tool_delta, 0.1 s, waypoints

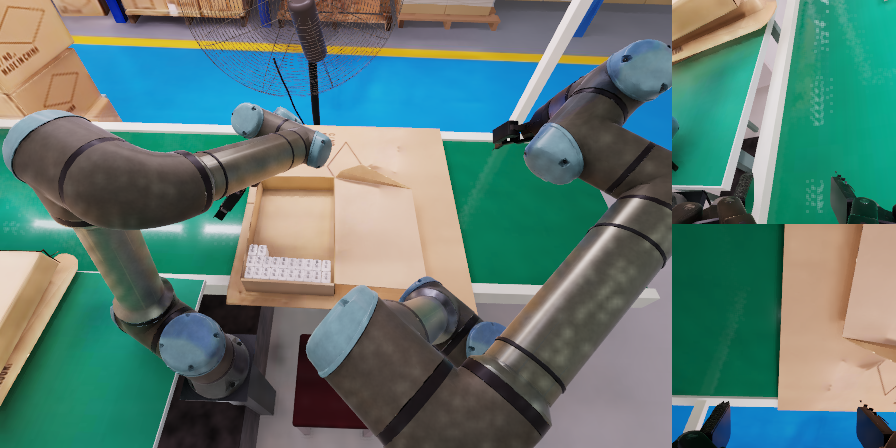R 389 529 559, 0 87 49, -100 0 0, 88. L -305 791 571, -62 64 -46, -9 52 85, 58. Camera 945, 1 83 56, 100 -1 0

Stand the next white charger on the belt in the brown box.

L561542518507464499501
